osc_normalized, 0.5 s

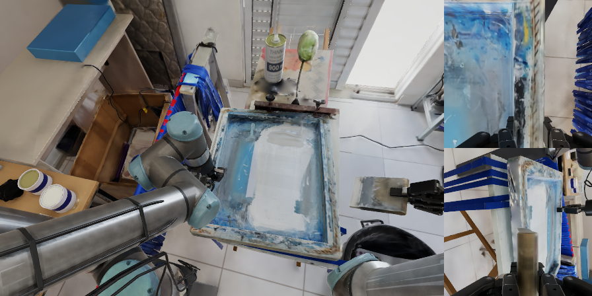R 374 -297 129, 14 84 -53, 9 52 85, 24. L 343 236 53, 0 0 -100, -8 100 0, 36. Camera 58 16 775, 49 24 -84, 25 -96 -13

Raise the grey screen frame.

[0.000, 0.000, 0.000, 0.000, 0.000, 0.000, 1.00, 0.024, -0.004, 0.132, 0.003, 0.088, -0.002, 0.46]
